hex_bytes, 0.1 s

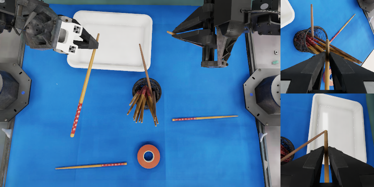R 87 362 210, -77 61 18, 0 -28 96, 3. L -92 351 178, 73 68 7, 63 -61 -48, 3. Camera 665, 2 98 21, 100 -2 0

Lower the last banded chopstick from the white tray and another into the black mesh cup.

8447BB7EF80F8857FDFFF7ED85F82579282B8C9FFF
